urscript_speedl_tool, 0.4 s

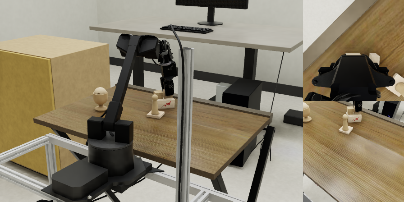R 56 403 1243, 14 99 3, 23 0 -97, 27. Camera 449, 0 33 94, 100 0 0

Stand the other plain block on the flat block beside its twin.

speedl(in_tool([-0.001, 0.000, 0.000, 0.00, 0.00, 0.00]), a=5)
rq_move(172)
